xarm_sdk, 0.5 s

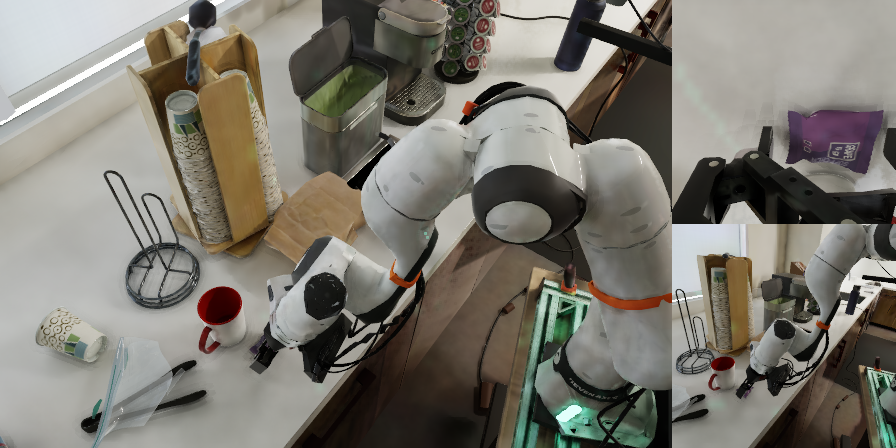R 590 138 11, 41 -3 -91, 9 100 0, 81. Camera 278 530 1026, 23 -57 -79, -93 -38 0
arm.set_servo_cartesian([589.8, 138.4, 11.0, 179.8, 24.3, 175.0])
arm.set_gripper_position(782)

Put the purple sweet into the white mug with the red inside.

arm.set_servo_cartesian([591.3, 139.8, 7.6, 179.7, 25.1, 174.4])
arm.set_gripper_position(780)
